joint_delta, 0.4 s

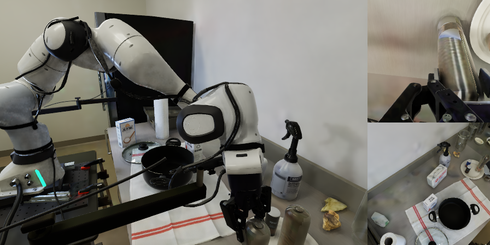R joints -25 47 -26 -83 5 142 40, 524 -585 173, -1 -35 -94, 100 9 -4, 54. Camera 258 -797 564, 38 85 -36, 91 -41 0

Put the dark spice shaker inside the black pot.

R515475491479494496508524
